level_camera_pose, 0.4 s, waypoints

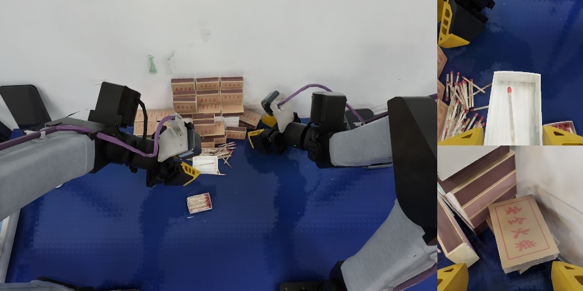R 112 579 355, -67 53 52, 64 6 77, 52. L -40 509 225, 81 58 7, 10 -2 -99, 32. Camera 604, 2 89 46, 100 -2 0
R528645339433553552564506577052 L490627306581558507510498401032

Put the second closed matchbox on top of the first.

R530644342438552559569502572052 L490627306581559507510498400026
